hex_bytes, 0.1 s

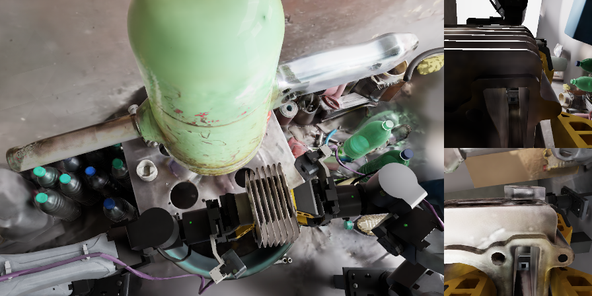R 105 579 108, -100 5 -8, 5 100 -8, 39. L 63 585 98, 98 -1 21, 4 99 -11, 52. Camera 824, 0 93 36, 100 0 0

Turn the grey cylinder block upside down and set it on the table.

800800800800800800D6A8008008007F07FE800D71
